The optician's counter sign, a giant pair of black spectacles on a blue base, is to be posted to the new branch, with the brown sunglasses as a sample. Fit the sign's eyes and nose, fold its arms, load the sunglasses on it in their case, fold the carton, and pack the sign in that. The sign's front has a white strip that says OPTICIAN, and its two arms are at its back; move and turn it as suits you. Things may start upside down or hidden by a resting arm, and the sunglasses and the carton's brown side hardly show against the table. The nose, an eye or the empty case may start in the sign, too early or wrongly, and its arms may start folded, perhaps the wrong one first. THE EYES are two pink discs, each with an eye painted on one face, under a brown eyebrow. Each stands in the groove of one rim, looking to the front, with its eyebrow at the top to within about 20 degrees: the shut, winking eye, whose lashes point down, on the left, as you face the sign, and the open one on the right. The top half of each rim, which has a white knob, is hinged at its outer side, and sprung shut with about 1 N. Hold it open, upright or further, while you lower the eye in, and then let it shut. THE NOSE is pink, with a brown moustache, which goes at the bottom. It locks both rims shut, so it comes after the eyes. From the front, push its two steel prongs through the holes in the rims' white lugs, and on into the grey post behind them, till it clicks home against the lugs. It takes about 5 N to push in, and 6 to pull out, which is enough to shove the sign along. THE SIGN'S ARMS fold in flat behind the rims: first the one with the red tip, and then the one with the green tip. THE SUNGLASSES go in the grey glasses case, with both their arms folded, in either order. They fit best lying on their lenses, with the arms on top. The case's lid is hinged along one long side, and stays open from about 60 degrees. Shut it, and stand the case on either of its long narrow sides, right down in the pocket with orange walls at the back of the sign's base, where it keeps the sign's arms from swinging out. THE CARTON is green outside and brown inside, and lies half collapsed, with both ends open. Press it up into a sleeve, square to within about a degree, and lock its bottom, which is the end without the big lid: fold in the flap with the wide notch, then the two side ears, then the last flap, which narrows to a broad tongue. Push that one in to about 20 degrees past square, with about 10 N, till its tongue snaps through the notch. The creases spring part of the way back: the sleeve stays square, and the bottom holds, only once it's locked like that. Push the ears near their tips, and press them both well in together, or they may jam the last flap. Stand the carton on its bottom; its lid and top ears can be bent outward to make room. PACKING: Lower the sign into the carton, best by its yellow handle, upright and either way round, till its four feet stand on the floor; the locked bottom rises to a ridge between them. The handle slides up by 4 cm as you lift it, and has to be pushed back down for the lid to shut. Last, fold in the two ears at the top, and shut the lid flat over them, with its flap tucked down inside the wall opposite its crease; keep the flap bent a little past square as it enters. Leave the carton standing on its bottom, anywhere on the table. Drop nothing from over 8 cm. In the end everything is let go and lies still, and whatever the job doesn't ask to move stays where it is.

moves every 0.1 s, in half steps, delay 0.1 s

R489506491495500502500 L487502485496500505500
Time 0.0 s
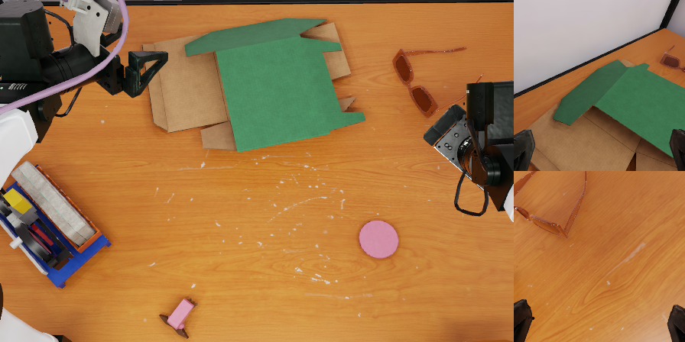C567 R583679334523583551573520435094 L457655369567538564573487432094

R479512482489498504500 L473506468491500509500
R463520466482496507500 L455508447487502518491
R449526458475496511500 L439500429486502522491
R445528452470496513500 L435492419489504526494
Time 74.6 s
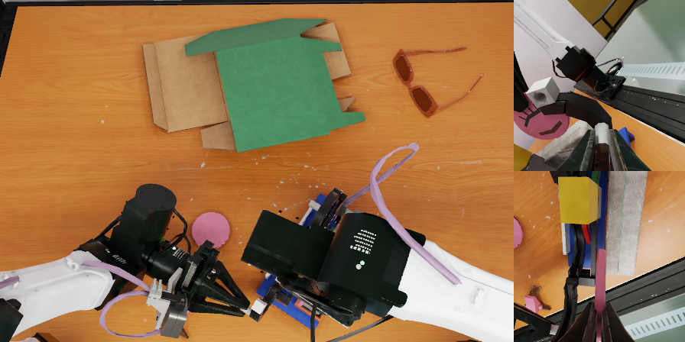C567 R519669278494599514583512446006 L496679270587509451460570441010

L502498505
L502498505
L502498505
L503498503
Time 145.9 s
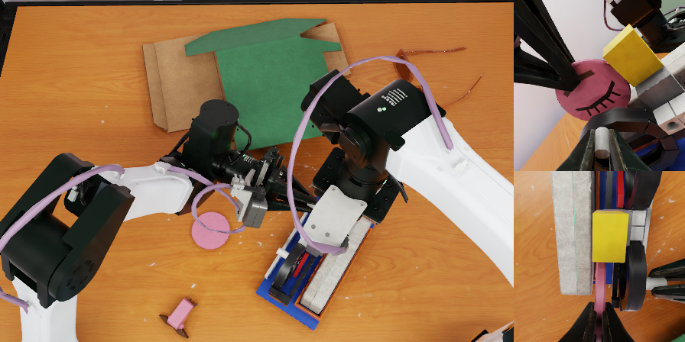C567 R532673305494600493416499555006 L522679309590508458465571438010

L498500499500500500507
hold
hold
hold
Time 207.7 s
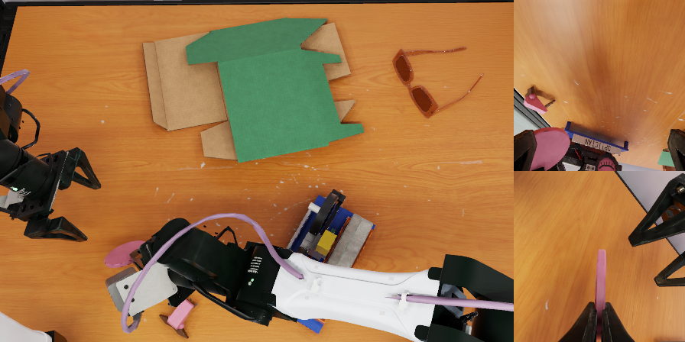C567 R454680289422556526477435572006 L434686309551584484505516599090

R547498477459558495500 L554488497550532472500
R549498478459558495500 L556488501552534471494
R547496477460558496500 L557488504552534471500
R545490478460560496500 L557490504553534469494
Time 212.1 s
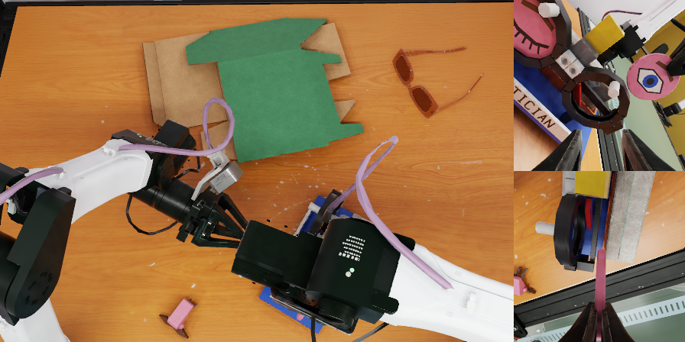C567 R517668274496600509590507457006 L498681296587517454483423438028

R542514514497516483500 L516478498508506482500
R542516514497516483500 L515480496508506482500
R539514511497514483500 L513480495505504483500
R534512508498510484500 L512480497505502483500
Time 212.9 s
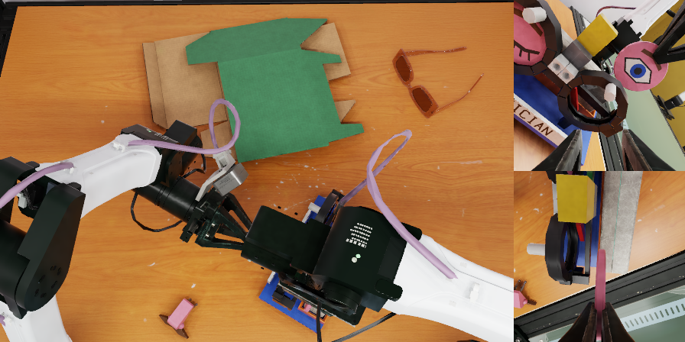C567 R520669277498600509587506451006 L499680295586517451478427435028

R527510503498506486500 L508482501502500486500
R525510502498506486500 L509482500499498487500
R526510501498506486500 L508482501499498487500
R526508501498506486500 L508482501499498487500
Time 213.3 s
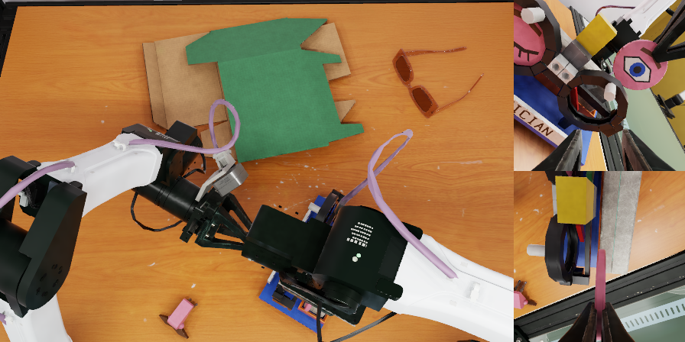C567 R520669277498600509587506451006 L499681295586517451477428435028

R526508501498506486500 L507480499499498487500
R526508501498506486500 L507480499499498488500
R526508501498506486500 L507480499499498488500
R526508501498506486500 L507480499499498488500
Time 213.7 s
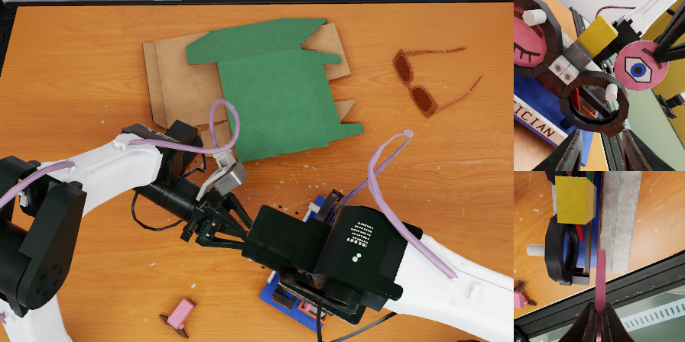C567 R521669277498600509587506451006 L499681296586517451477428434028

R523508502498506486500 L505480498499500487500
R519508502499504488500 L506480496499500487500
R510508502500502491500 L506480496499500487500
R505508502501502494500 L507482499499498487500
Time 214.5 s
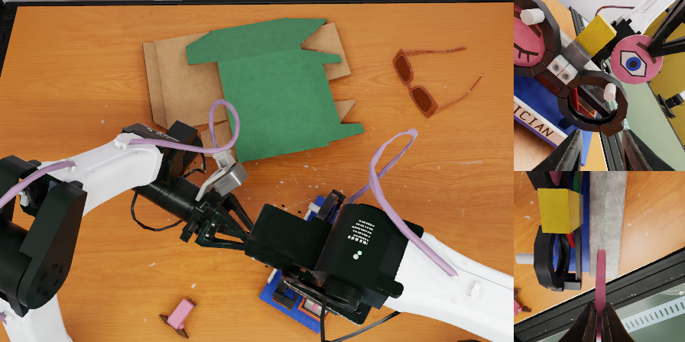C567 R523669277502600508586502449006 L499680295585517451476428435028

R502508501 L507482499499498488500
R501508503 L507482499499498488500
R502508501 L507482499499498488500
R502508501 L505482498499498488500
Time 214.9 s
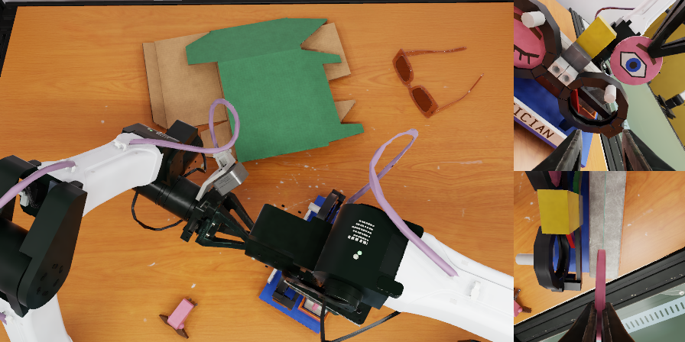C567 R523669277502600508586502448006 L500680296586516451476428434028

R502506501 L503484497498500490500
R501506503 L504486495500500491500
R501508503 L504486495499500493500
R499506502 L505488498500498491500
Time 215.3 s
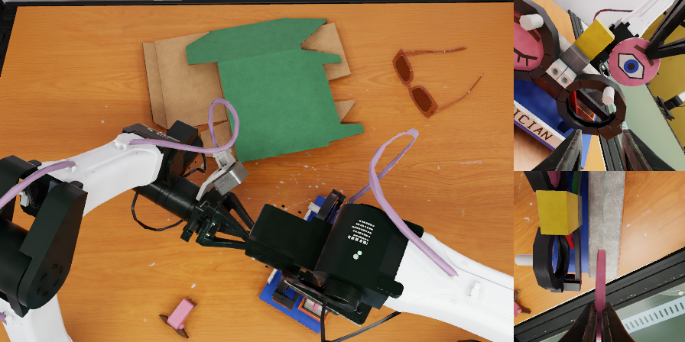C567 R523669277503600508586502448006 L500680296586515451476428435028

R499506502 L504486500500498491500
R499506502 L503488499500498491500
R499506502 L503484497500500491500
R499506502 L503486497500500491500
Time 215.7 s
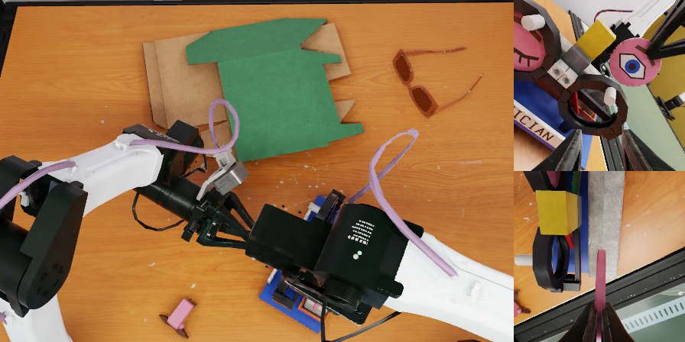C567 R523669277503600508586502448006 L500680296586515451476428435028

R499506502 L503484497499500493500
L503486499500500491500
L504486500501500492500
L504486500501500492500
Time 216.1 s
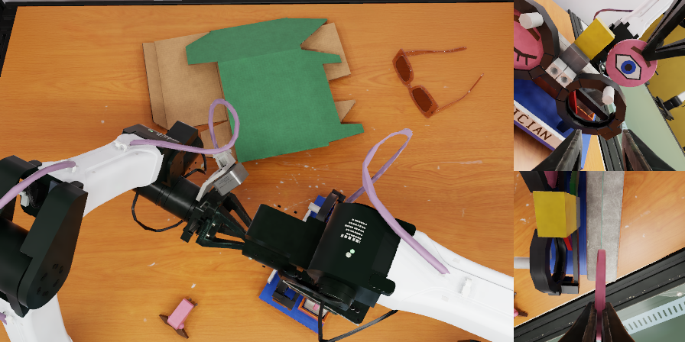C567 R523670277505600508586500448006 L500680295586515451476428435028

L505486502501498492500
L505486502501498492500
L505486502501498492500
L504486500501500492500
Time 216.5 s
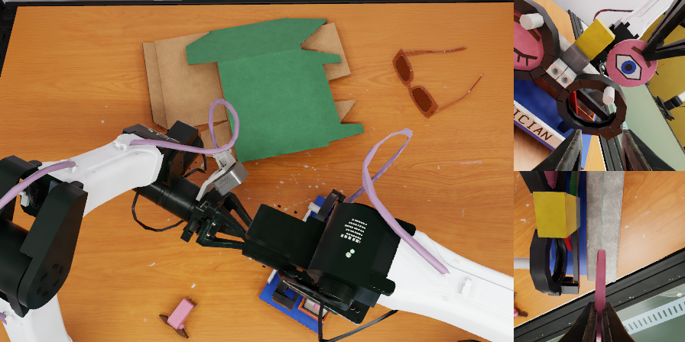C567 R523670277505600508586500448006 L500680296586515451476428435028

L503486497500500491500
L503486497500500491500
L503486497500500491500
L504486500501500492500
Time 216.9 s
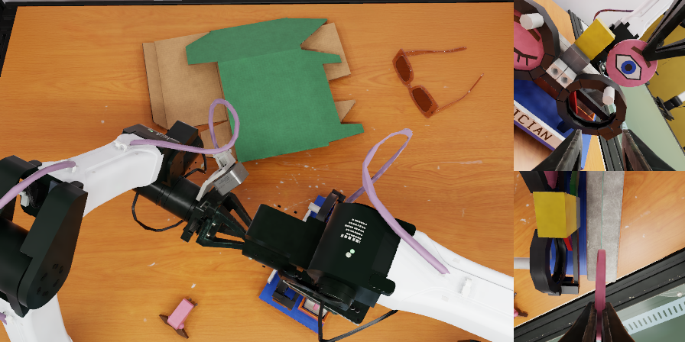C567 R523670277505600508586500448006 L500680295586515451476428435028

L504486500501500492500
L504486500501498492500
L504486500501498492500
L504486500501500492500
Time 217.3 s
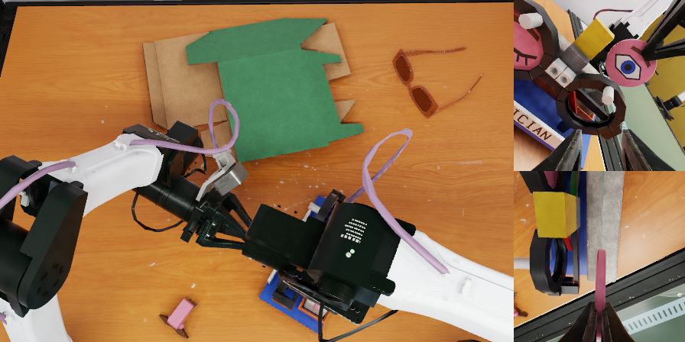C567 R523670277505600508586500448006 L500680295586515451476428435028

L503484497500500491500
L503484497500500491500
L504484500501500492500
L504484500501500492500
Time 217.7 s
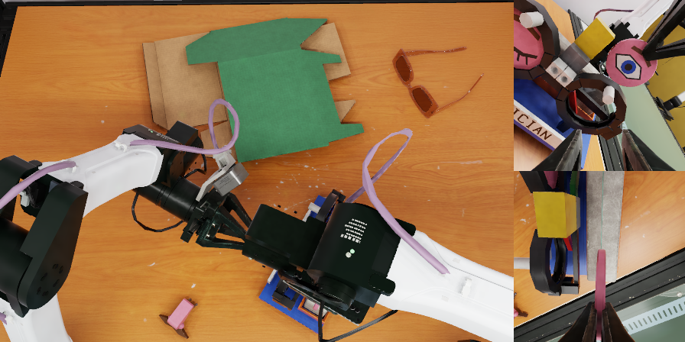C567 R523670277505600508586500448006 L500680295586515451476428435028

L504484500501500492500
R497502501 L509486500501500492500
R496502505 L512486497502500490500
R489506510 L521486492502500490500
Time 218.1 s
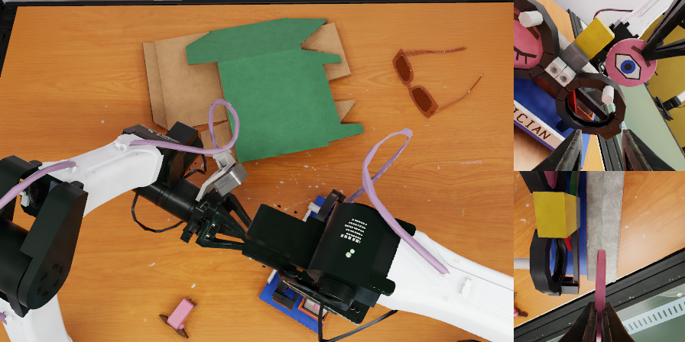C567 R523670277505600508586500448006 L500680295586515451476427436028

R485510515 L525486487502500490500
R480510522 L529482484502500490500
R476508524 L533476490505498489500
R473506525502498505500 L535476496506498487500
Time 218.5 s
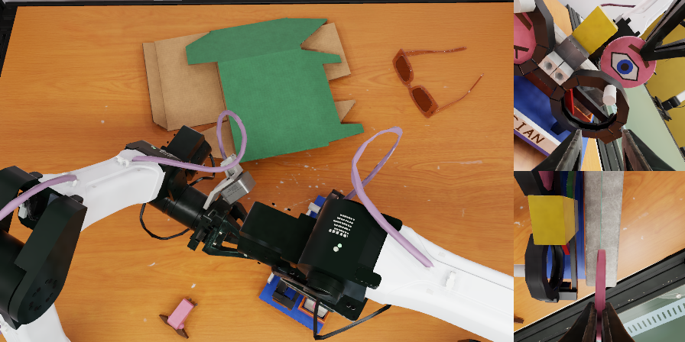C567 R523672278508599506585496448006 L502682292585515450476426437028

R471502526503496508500 L532476497505500489500
R472500523503496508500 L528474501506500487500
R477496518503496508500 L523474502507500490500
R477498516503498508500 L519478496507500490500
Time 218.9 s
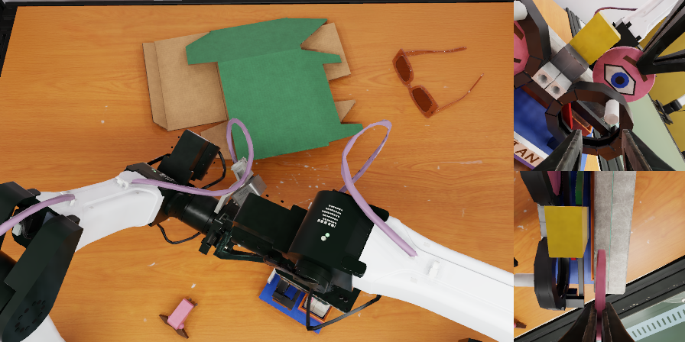C567 R522674280509599506585496448006 L506682291586514451476426437028

R478498514503498508500 L520476494509502491500
R478498514503498508500 L516478494509502491500
R478498514503498508500 L516478494508500492500
R479498513503500508500 L514482493508500492500
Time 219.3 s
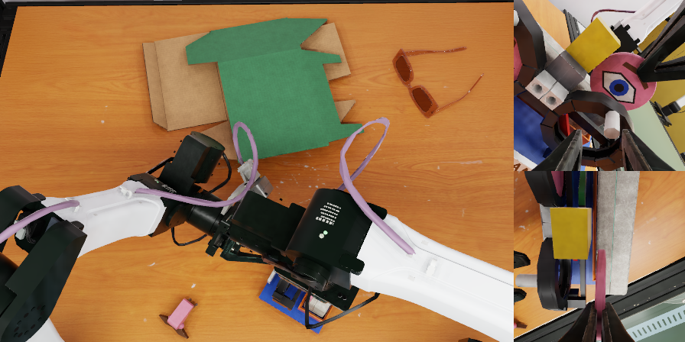C567 R521674281509599506586496449006 L509682290586513450475426438028

R479498513503500508500 L510484493508500492500
R482498512503500508500 L507480499510500493500
R482498512503500508500 L504482502511498494500
R482498512503500508500 L502484501509498495500
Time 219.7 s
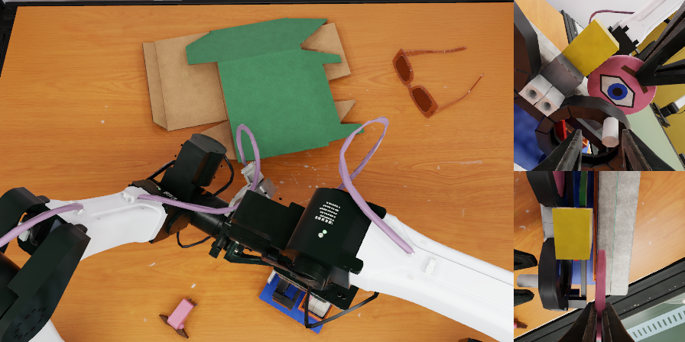C567 R521674281509599506586496449006 L510681289586512450474425439028

R482498512503500508500 L502484501509498495500
R482498512503500508500 L503484499511498494500
R482498512503500508500 L503486499511498494500
R486498507502498505500 L501486498511498494500
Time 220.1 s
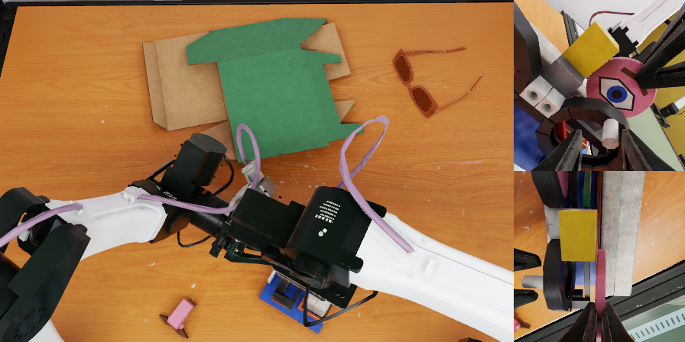C567 R520674282507600507586497448006 L510681290586512450474425439028

R492498503 L501486498511500496500
R498496499 L501486498509500495500
R499494497 L501486498509500495500
R502494496 L502484501511500494500
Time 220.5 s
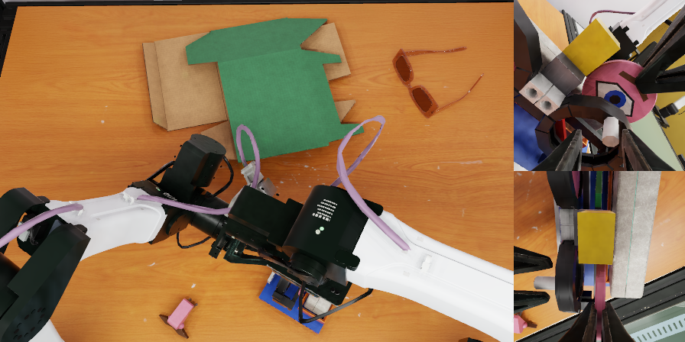C567 R519674283505600508586499449006 L510681289586512450475425439028

R502494496 L502484501511500494500
R502496496 L502484501511500494500
R502496496 L504482502512500492500
R502496496 L504482502512500492500
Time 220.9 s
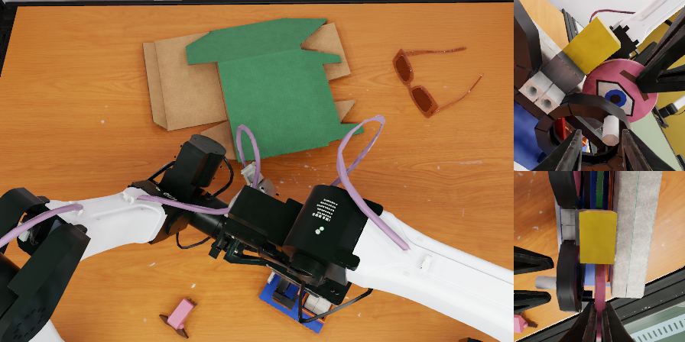C567 R519674283505600508586500449006 L510682289586512450475424439028

R502496495 L504484502512498492500
R502496495 L504484502511498494500
R504496495 L502486501509500495500
R502496496 L501490498508500497500
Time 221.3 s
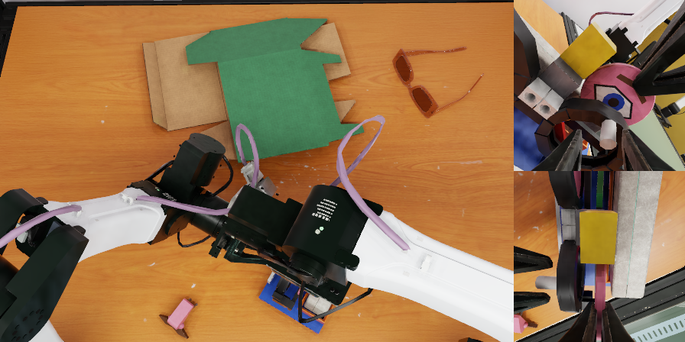C567 R519674283505600508586500449006 L510681290586512450474426438028

R502496496 L501492498505500498500
R502496495 L502490501508500497500
R502496495 L502490501508500497500
R504496495 L504490502509500495500
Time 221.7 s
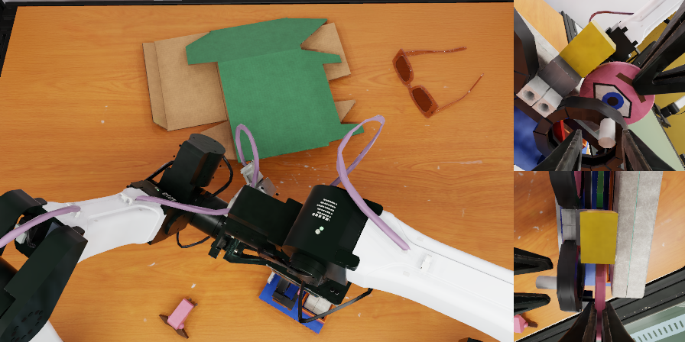C567 R518674283505600508586500449006 L510681289586512450474426438028

R504496495 L504488502509500495500
R504496495 L505488502509498495500
R504496495 L505488502509498495500
R504496495 L504488502509498495500
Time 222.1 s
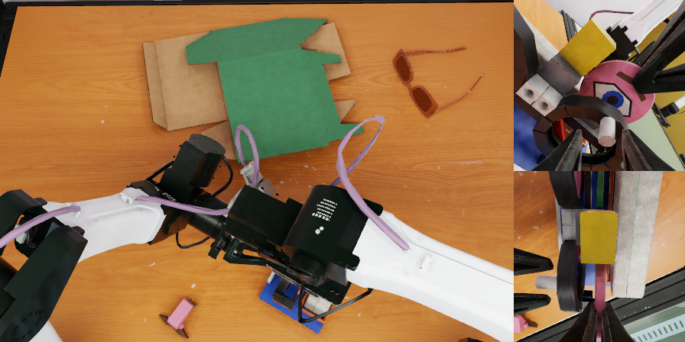C567 R518674283505600508586500449006 L510681289586512450474426438028

R502496495 L502490501508500497500
R502496496 L501492498506500496500
R502496496 L501492498505500498500
R501496498 L502490501506500496500
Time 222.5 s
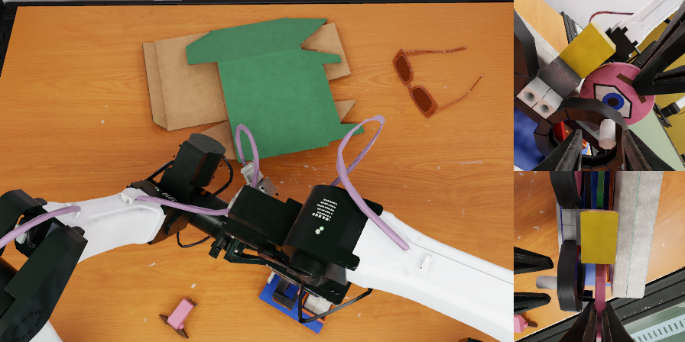C567 R518674283505600508586500449006 L510681289586512450474426438028

R501496498 L502490501506500496500
R502498496 L502490501506500496500
R502498496 L502490501506500496500
R502498496 L502490501506500496500
R502498496 L502490501506500496500
R502498496 L502490501506500496500
R502498496 L502492501506500496500
R502498496
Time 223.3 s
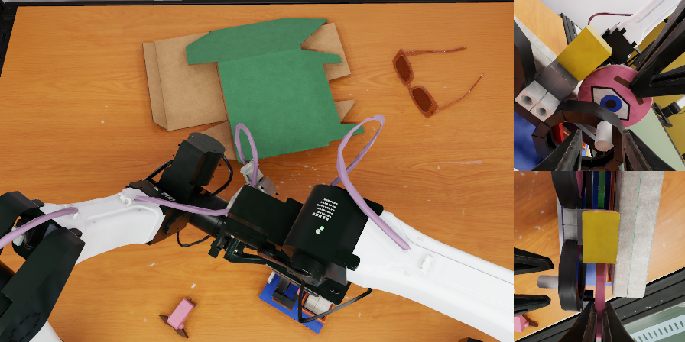C567 R518674283505600508586500449006 L510680289586512451473427437028

L502500501503500499495
L501504498502500501495
L501504498500500500494
L500504500500500500494
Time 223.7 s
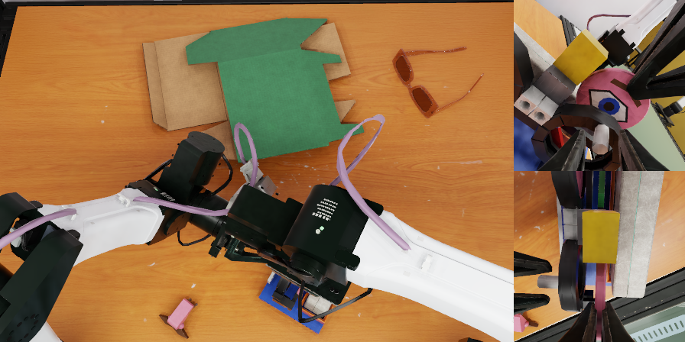C567 R518674283505600508586500449006 L510679290586512451473429436023

L500504500500498500494
L500504500499498502494
L498504499498498504494
L499508497496500505494
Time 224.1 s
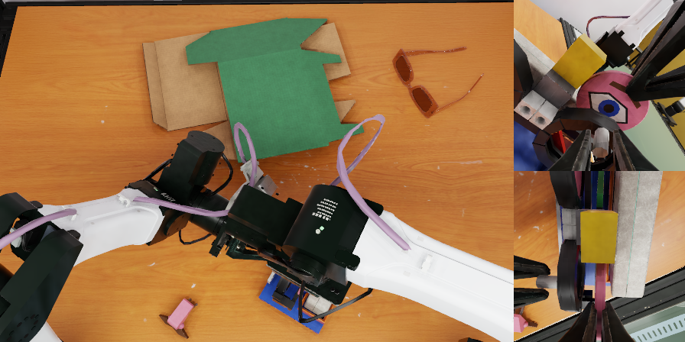C567 R519674283505600508586500449006 L511678290586511451472430434015

L497508497496500505495
L498506495495500502495
L498506495495500502495
L498506495494500504495
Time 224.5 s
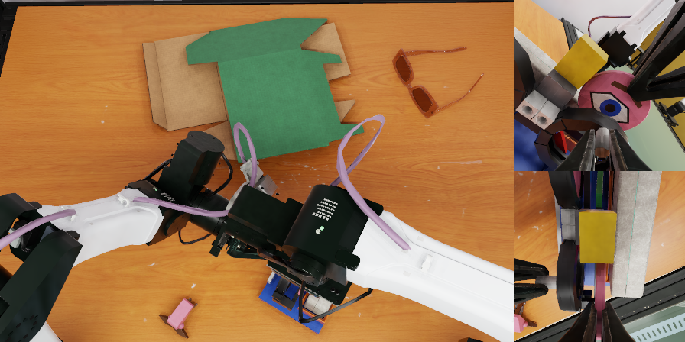C567 R519674283505600508586499449006 L511679290587512451472431434011

L497506497495500502507
L497506497494500504500
L497506497494500504500
L498506495494500504500
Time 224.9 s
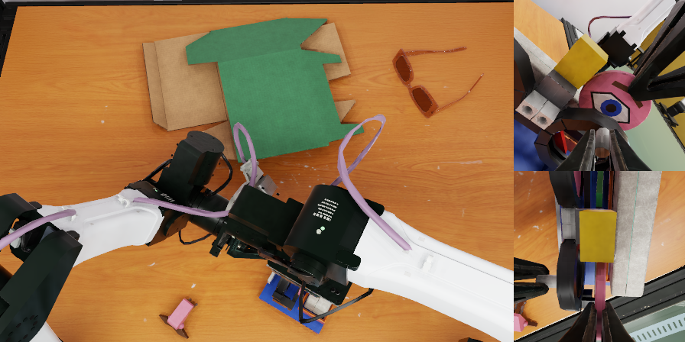C567 R519674283505600508586500449006 L511679290587512452472431434011

L498506495494500504500
L497506497494500504500
L497506497494500504500
L497506497494500504500
L497506497494500504500
L497506497494500504500
L497506497494500504500
L497506497494500504500
L497506497494500504500
L496502494502502501500
L495496491508502497500
L491488485524504491500
L490480483539504482500
L486476476549506478500
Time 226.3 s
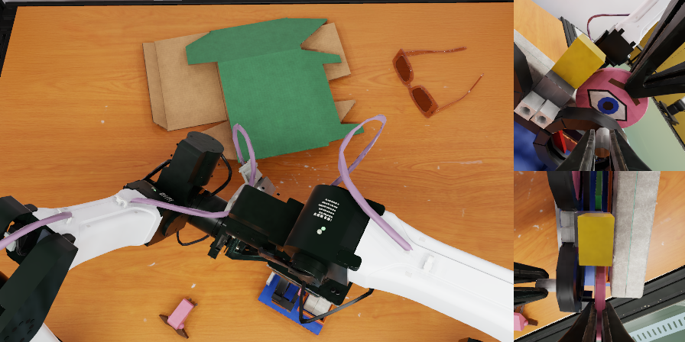C567 R519674283505600507586500449006 L510678289586513451471433432011

L487478475555506474500
L485482474556506472500
L485486474559506471500
L484492473559506471500
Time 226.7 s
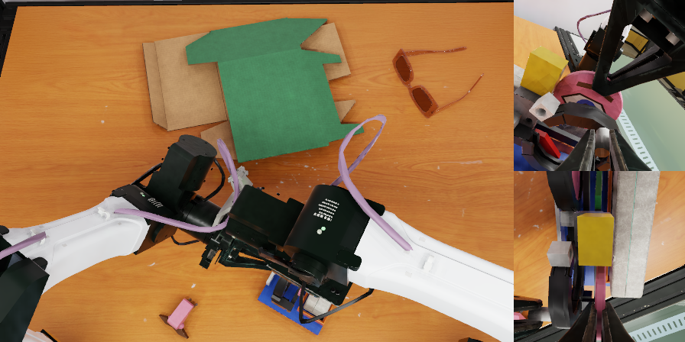C567 R519674283505600507586500449006 L508674285586514452463452420011

L484496473559506471500
L484502471557506470500
L484506473557506470500
L485510474557506470500
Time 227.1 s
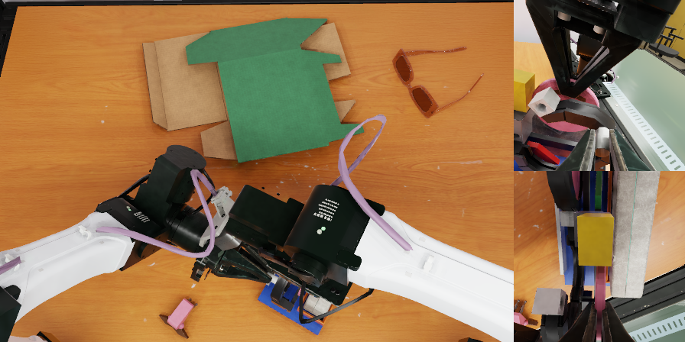C567 R519674283505600507586500449006 L505672281587515452457474414010

L485514476557504470500
L486518478554504471500
L487522479553502473500
L491524485550502476500
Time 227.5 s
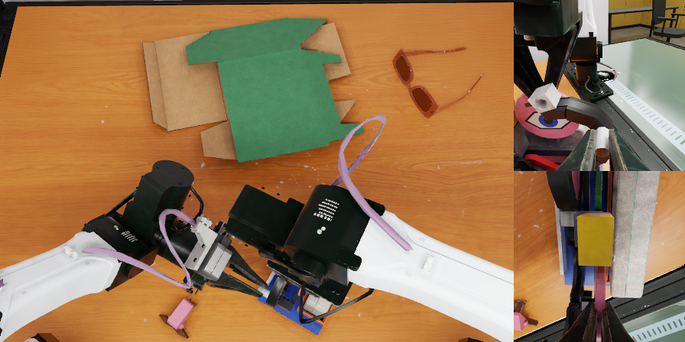C567 R519674283505600507586500449006 L502672275587514453452504413010

L492526488548502475500
L493530490545502476500
L493532490542500479500
L496530494532498486500
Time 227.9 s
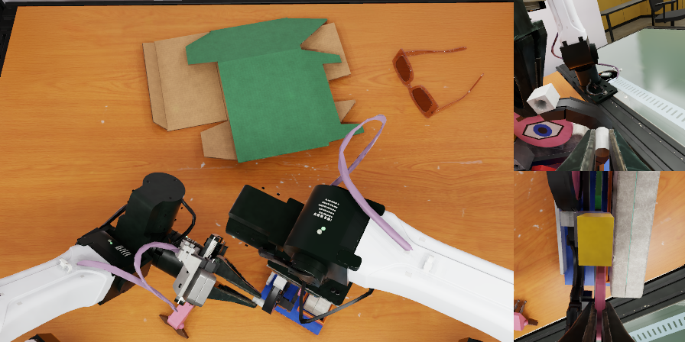C567 R519674283505600507586500449006 L500673272587512452451528417010

L499532497527498488500
L500530500526496490500
L498534499526496490500
L498536499524496491500
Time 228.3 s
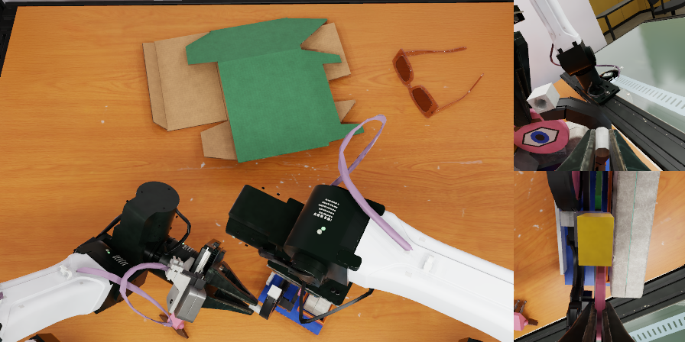C567 R519674283505600507586500449006 L499674270587511452452540422010

L499534502521496492500
L502532505515496496500
L503528508512494499500
L505524509508494501500
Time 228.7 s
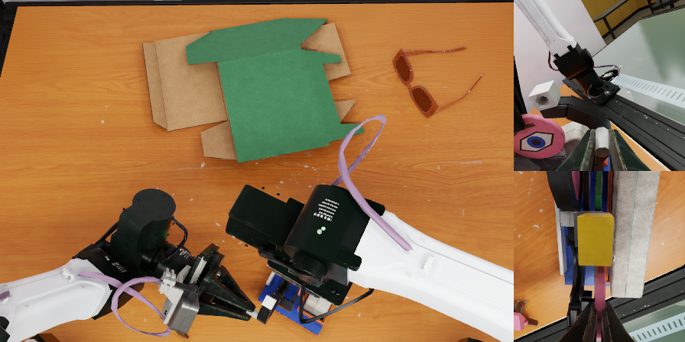C567 R519674283505600507586500449006 L498676269587510452454551427010

L505524509505494502500
L505524509503494503500
L505524509502492505500
L505524509502492505500
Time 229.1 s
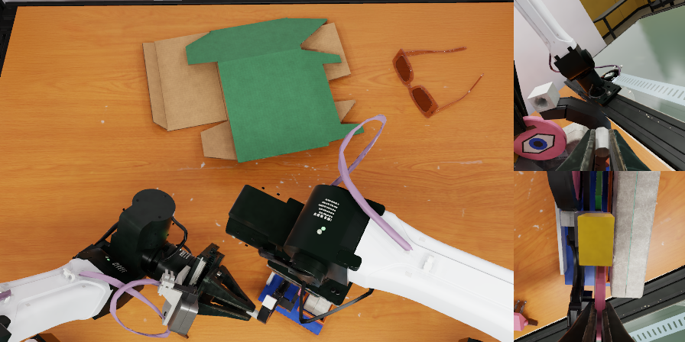C567 R519674283505600508586500449006 L498676269587510452454553428010

L503524508502492505500
L503524508502492505500
L503524508502492505500
L505524509502492505500
L505524509502492505500
L504522511500494504500
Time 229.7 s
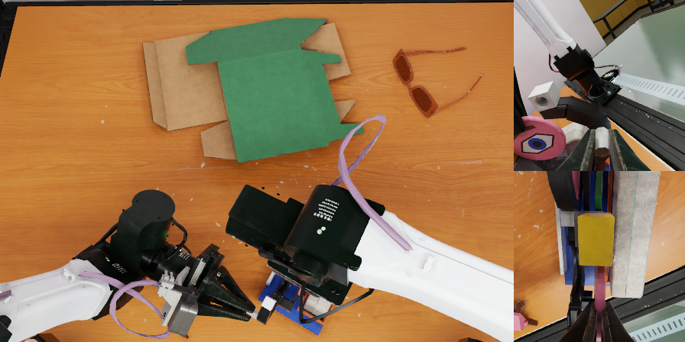C567 R519674283505600508586500449006 L498676268587510452454553429010

L506520511500494504500
L506520511499492506500
L506518511502492505500
L506518511502492505500
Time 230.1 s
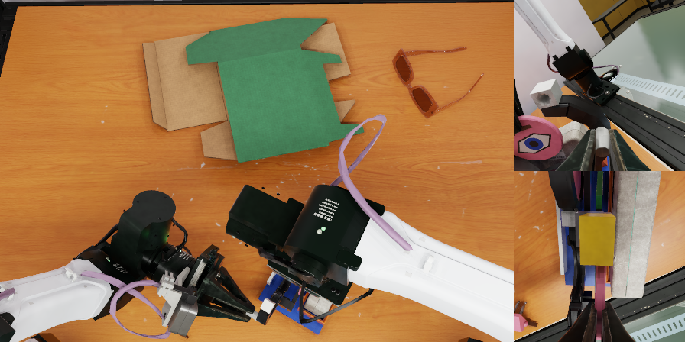C567 R519674283505600508586500449006 L498677268587509451454553429010

L506518511502492505500
L506518511502492505500
L506518511502492505500
L506518511502492505500
L506518511502492505500
L506518511502492505500
L506518511499492506500
L504516511499492506500
L504512511500492504500
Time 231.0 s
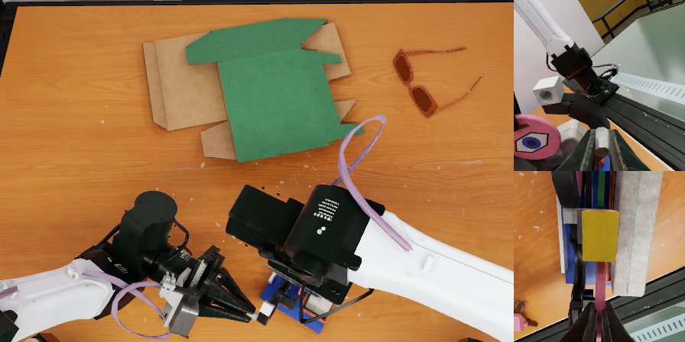C567 R519674283505600508586500449006 L498678268587510451454552429010

L503506512503492503500
L503506512503492503500
L503504512503494503500
L503504512501494503500
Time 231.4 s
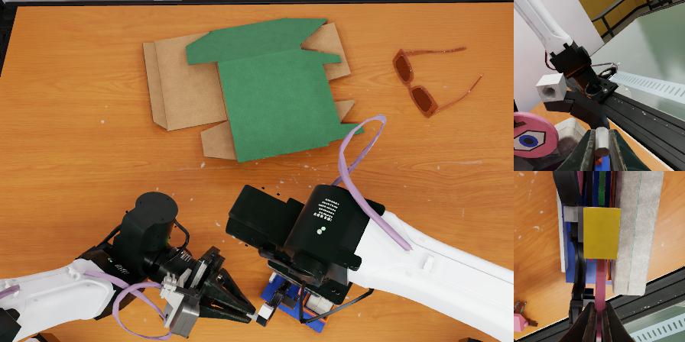C567 R519674283505600508586500449006 L498678268587510451454552428010

R497498497 L503504512501492503500
R496498494 L503504512500492504500
R488496493 L503504512500492504500
R481496494 L503504512500492504500
R471498502499502502500 L503504512498492504500
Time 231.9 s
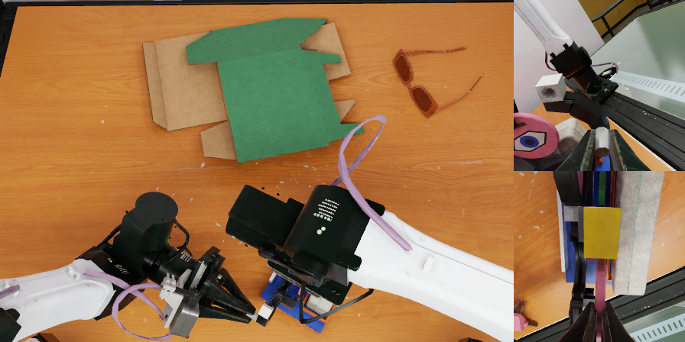C567 R518673283504600508586500449006 L498678268587510451454553429010

R467502510 L503504512498492504500
R468510512 L503504512500492504500
R477516512 L503504512498492504500
R484518511 L503504512498492504500
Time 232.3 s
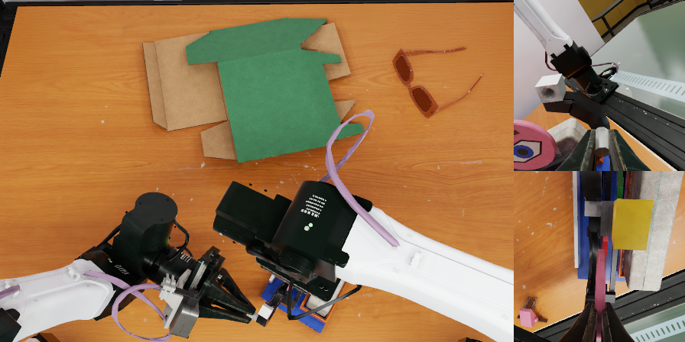C567 R514673284504600509586501449006 L498678268587510451454554429010

R489518510 L503504512498494504500
R490518509 L503504512498494505500
R491522511 L503504512498494505500
R494524513 L503504512498494505500
